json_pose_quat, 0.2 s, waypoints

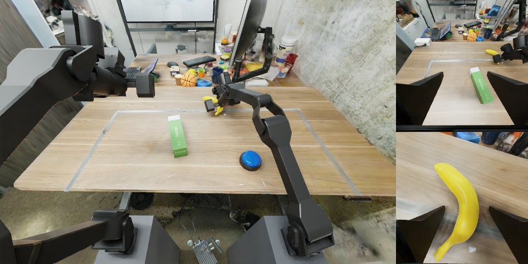R 633 -85 19, 62 10 -77, 28 -96 10, 86. L 347 241 296, 79 -3 -62, -3 -100 2, 86. Camera -69 29 545, 69 1 -73, 1 -100 -1
{"right": {"position": [0.633, -0.085, 0.019], "rotation": [0.001, -0.930, -0.147, -0.336], "gripper": 0.086}, "left": {"position": [0.347, 0.241, 0.296], "rotation": [0.013, 0.899, -0.008, 0.439], "gripper": 0.086}}

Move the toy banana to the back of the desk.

{"right": {"position": [0.619, -0.088, 0.053], "rotation": [0.000, -0.929, -0.146, -0.339]}, "left": {"rotation": [0.013, 0.898, -0.008, 0.439]}}
